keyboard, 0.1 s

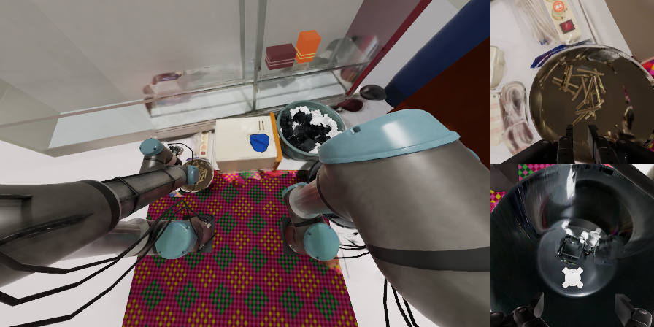R 582 653 151, 0 100 -1, 10 1 100, 87. L -371 775 262, 0 100 0, 93 0 -36, 22. Camera 747, -1 93 38, 100 1 0

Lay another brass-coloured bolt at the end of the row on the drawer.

L> w1
